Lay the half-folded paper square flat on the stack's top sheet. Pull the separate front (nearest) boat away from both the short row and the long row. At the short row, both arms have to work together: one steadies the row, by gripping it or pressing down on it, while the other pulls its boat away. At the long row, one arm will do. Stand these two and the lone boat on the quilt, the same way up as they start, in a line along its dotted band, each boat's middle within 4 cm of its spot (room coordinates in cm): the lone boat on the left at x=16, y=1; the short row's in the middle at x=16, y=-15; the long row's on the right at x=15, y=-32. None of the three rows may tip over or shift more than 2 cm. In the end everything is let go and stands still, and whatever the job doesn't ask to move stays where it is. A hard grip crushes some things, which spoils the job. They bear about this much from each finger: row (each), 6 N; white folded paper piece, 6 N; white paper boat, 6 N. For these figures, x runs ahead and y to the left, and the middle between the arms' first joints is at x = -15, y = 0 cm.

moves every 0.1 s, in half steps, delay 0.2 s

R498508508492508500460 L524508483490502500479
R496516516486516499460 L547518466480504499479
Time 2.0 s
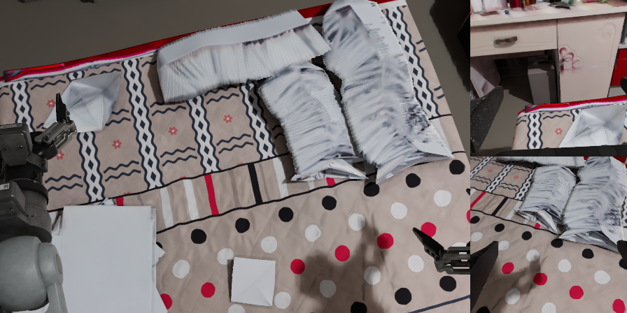C570 R572734317455560566584505554096e612695179 L417737361485528595599498516098e453729203

R486510517488516499460e523508526 L556514463482504500485e478494472
R486510517485516501462e611438542 L556512463482504500495e469492474
R487516511482514500474 L560518460477506501500
R489526502481512496486 L559514464480506499500
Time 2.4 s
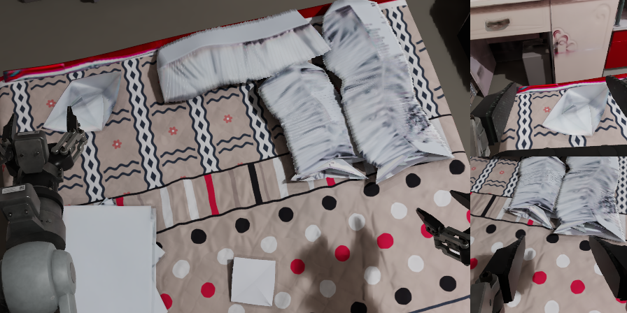C570 R571735321462565566590510542048e619693185 L426741354486541590599500515080e447728200

R488522506482514496500e592444583 L558514464480504499500
R488520509482514498500e576460589 L554518459476506505500
R488518509484512498500 L563512465481510504500
R491516514486514499500 L559512466481508504500e414440536
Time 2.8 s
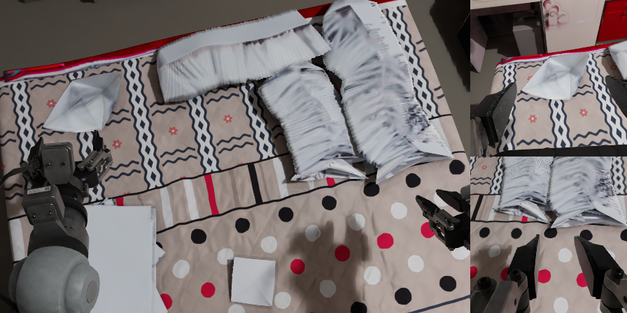C570 R570740323471575559595513529034e640682200 L437745345489556582599499514080e428719199

R490516516484516498500e528508584 L559514464479506501500e424440546
R490514516486516499500e524506585 L557510468481508502500
R492514519486516499500 L555512467481508502500
R492518519484516498500 L556514463479506501500e467462554
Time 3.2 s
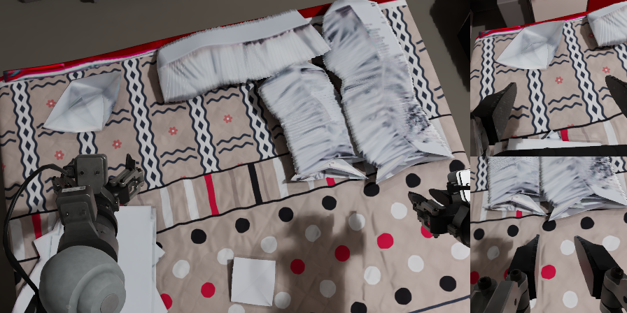C570 R569744326480583552598515513034e646682219 L450749336493569572600501509080e412707207

R491512523486516499500e517490594 L553512467479506501500e473464555
R491512521485516501500e525468606 L552510469481506502500
R496518518484516496500 L555514465479506501500
R496518518484516496500 L557514466480506499500e499484551
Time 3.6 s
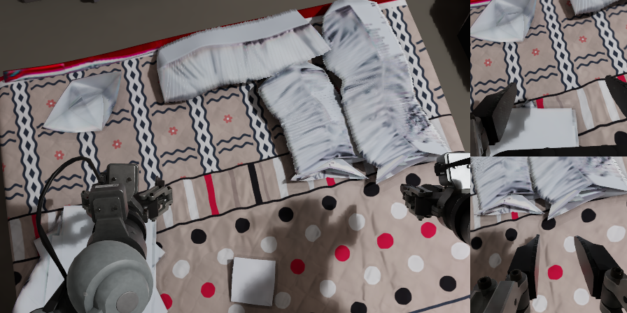C570 R567747329485588545599516500034e648683234 L459752329494579562600502506080e408703216

R491514521486516499500e499484586 L552512469482504500500
R495514523486518499500e497484585 L555514465480504499500
R499516520484516496500 L555516465480506499500e508488553
R495516521484518498500 L550514468482504500500e505480557
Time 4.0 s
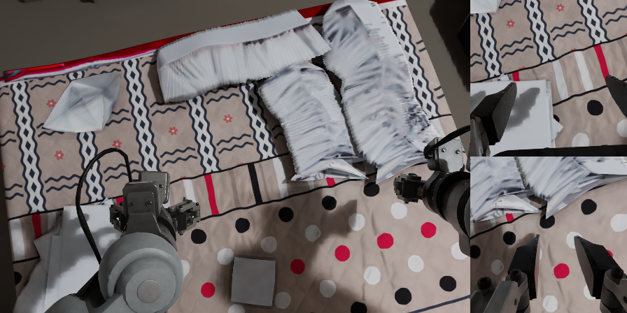C570 R566751331492593535598514485034e648683250 L471755320497588548600501503080e410702226

R491514523485518501500e475518556 L549516466479504501500
R491514523485518501500e481502557 L551516466481506502500
R499516522484518498500 L550516468482504500500e506466565
R495516521484518498500 L554520463478504499500e497440584
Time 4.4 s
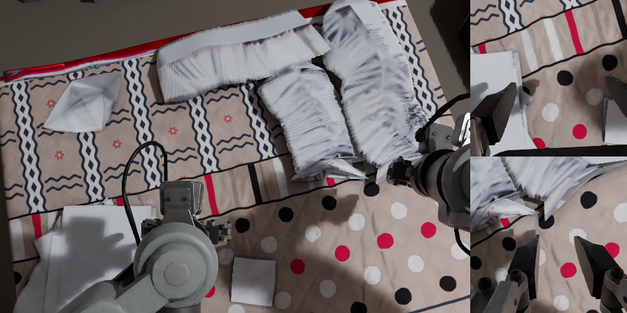C570 R565754335497597524595510471034e642687262 L482758312499594534600501500080e413699237

R493516521486518499500e473510545 L543514473481506502500
R491516521485518501500e480492553 L546516471481506502500
R499516520484518498500 L544520467481504502500e520462564
R500514518486516499500 L539518474483504502500e520464556
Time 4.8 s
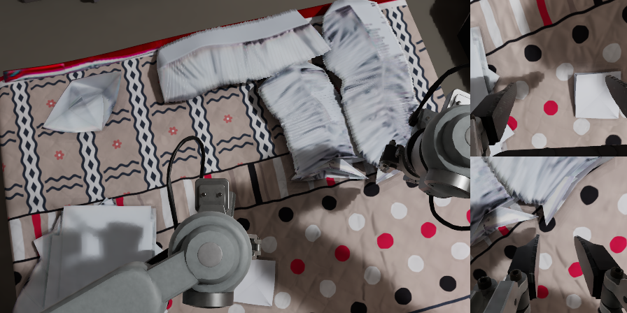C570 R563757338499599513591506458034e637689271 L493762304502598518600499497080e415693249

R499510514492510498500e493474537 L522512485489502502500
R500514510494508499500e495478530 L517514489494502501500
R502518509492508498500 L517518488492502500500e509470531
R503518507494506499500 L518518486492502500500e508460539
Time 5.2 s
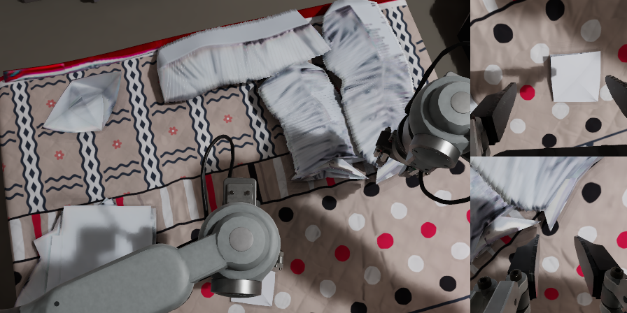C570 R562761341501600504586502450034e634686279 L501765299502600508600499495080e419687259

R499514506496506499500e497484520 L505512495495500503500
R499512504496506499500e501474523 L508512494
R505508507 L509510496496500501500e506466526
R503508505496502499500 L508510494e505454532
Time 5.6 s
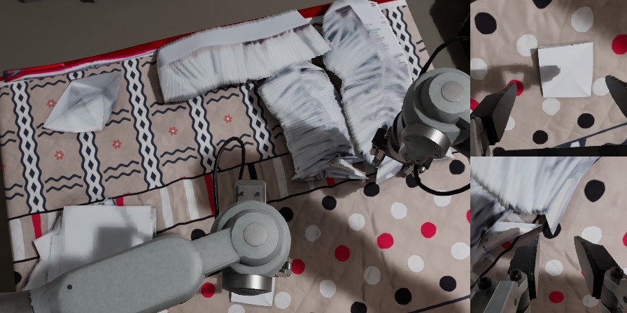C570 R562763342501600501584500446034e633685282 L503768297502600504600498495080e421682263

R501508504 L500506502500502502500
R499510504498504500500e498482516 L503508495496502501500
R500508502498504500500e500476518 L505508495e509464525
R505504503 L502504498e505464522
